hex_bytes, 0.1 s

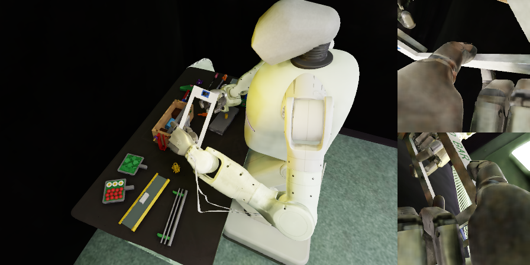R 49 655 701, -25 2 -97, 94 24 -24, 48, tips -36 -68 203, -33 -124 202, -15 -76 100, 4 -80 92, 22 -87 79. L -73 653 593, -5 43 90, -95 -29 9, 16, tips -30 92 191, -31 116 192, -12 79 98, 5 80 91, 24 86 80. Camera 863, 0 76 65, 100 0 0

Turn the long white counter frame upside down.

7F58138157EE7EF7F07FE800800800800800800800800800800800800800800800800800800800800800FFF800800800800800800800800800800800800800800800
